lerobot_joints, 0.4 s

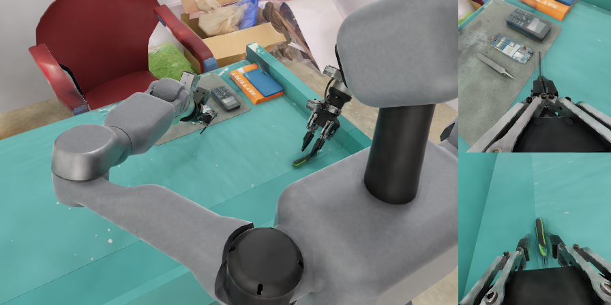R joints 53 24 -107 91 56 -2 -69, 393 -228 38, -19 63 -75, 98 5 -21, 35. L joints 149 63 -103 -76 -84 31 12, 645 -33 41, 35 -54 -77, -84 -54 -1, 3. Camera -210 388 877, 61 -35 -71, -50 -87 0
{"right_j1.pos": 52.9, "right_j2.pos": 23.8, "right_j3.pos": -106.8, "right_j4.pos": 90.6, "right_j5.pos": 56.1, "right_j6.pos": -2.3, "right_j7.pos": -68.5, "right_grip.pos": 39, "left_j1.pos": 148.5, "left_j2.pos": 63.5, "left_j3.pos": -102.8, "left_j4.pos": -76.1, "left_j5.pos": -84.4, "left_j6.pos": 31.3, "left_j7.pos": 11.5, "left_grip.pos": 3}

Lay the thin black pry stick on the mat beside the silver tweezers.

{"right_j1.pos": 52.9, "right_j2.pos": 23.8, "right_j3.pos": -106.8, "right_j4.pos": 90.6, "right_j5.pos": 56.1, "right_j6.pos": -2.3, "right_j7.pos": -68.5, "right_grip.pos": 39, "left_j1.pos": 151.7, "left_j2.pos": 70.1, "left_j3.pos": -107.1, "left_j4.pos": -72.2, "left_j5.pos": -117.2, "left_j6.pos": 28.9, "left_j7.pos": -35.2, "left_grip.pos": 0}
